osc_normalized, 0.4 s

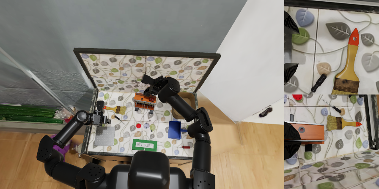R 578 27 214, 7 49 -87, 99 -14 -1, 4. L 397 328 52, 15 1 -99, 4 -100 0, 59. Camera 51 26 1262, 44 2 -90, 5 -100 0

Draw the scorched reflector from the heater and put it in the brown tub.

[0.003, -0.005, 0.537, 0.000, 0.000, 0.000, 1.00, 0.000, 0.000, 0.000, 0.000, 0.000, 0.000, -0.28]
